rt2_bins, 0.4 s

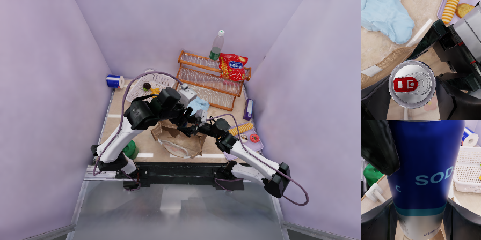R 206 15 309, 31 95 5, 95 -31 0, 51. L 207 14 396, 49 -61 -63, -75 -66 6, 52. Camera -108 49 967, 45 -4 -89, 0 -100 5

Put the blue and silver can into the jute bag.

0 128 128 128 128 128 128 0 128 128 128 128 129 127 119
